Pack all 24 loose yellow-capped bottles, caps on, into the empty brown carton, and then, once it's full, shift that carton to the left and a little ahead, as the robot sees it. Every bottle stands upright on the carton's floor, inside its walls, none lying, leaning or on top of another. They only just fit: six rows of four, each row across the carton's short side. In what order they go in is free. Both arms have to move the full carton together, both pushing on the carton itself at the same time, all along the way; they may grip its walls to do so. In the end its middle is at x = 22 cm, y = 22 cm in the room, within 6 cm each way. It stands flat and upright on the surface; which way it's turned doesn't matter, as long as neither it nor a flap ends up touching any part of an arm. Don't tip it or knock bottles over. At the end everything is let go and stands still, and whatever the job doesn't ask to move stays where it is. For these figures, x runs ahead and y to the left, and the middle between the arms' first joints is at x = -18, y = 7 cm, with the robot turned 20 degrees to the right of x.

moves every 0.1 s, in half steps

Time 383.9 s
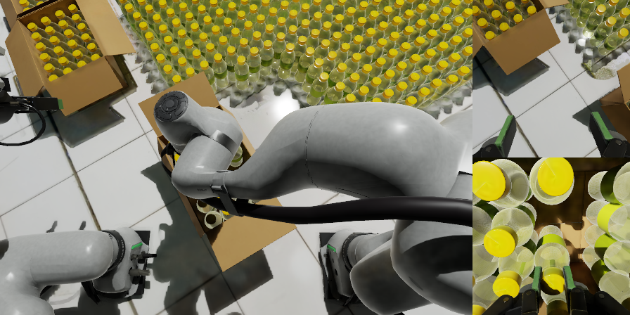C574 R466691306501600496549496413030e559569261 L379632329500588548600500499091e394589179

R500508498510502503490
R500508498508502503490
R502506496508502501490
R504506496506502500490
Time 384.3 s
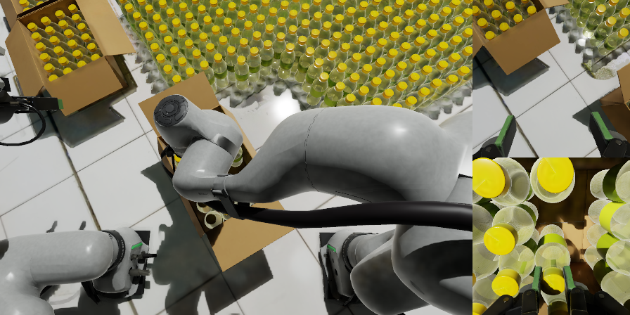C574 R466691306500600499548499413030e559569260 L379632329500588548600500499091e394589179

R504506498
R506506500
R506506502
R504506502
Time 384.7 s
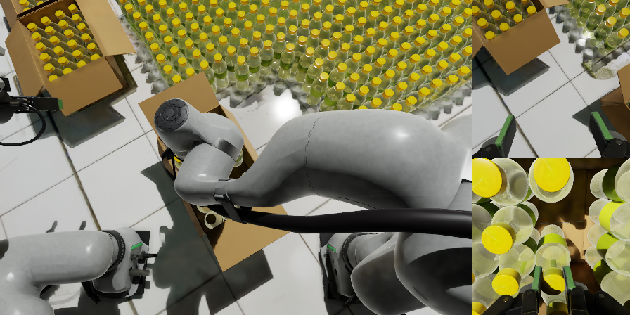C574 R466691305500600500548500412030e560568259 L379632329500588548600500499091e394589179

R504506502
R504506502
R504506502500500500514
R504506502500500500508
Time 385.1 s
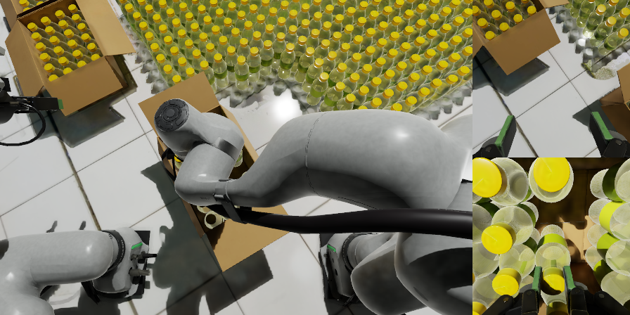C574 R466691306499600500548501412033e560568259 L379632329500588548600500499091e394589179

R504506502500500500508
R506506500
R504502500
hold
